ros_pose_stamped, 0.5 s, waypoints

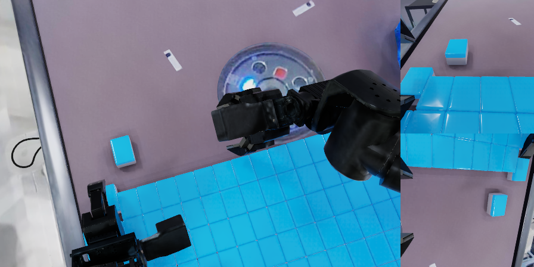R 441 -63 88, 26 48 -84, 95 0 30, 66. L 373 186 54, 73 3 -68, -68 -2 -73, 65. Camera 158 64 925, 32 -8 -94, -25 -97 0
right_pose: {position: {x: 0.4413, y: -0.0633, z: 0.0880}, orientation: {x: -0.652, y: -0.703, z: -0.275, w: 0.069}}
right_gripper: {position: 0.0662}
left_pose: {position: {x: 0.3735, y: 0.1864, z: 0.0536}, orientation: {x: -0.659, y: 0.637, z: -0.277, w: 0.288}}
left_gripper: {position: 0.0655}

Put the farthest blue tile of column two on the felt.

right_pose: {position: {x: 0.4413, y: -0.0632, z: 0.0880}, orientation: {x: -0.652, y: -0.703, z: -0.276, w: 0.069}}
left_pose: {position: {x: 0.3873, y: 0.1871, z: 0.0506}, orientation: {x: -0.696, y: 0.668, z: -0.197, w: 0.173}}
left_gripper: {position: 0.0662}
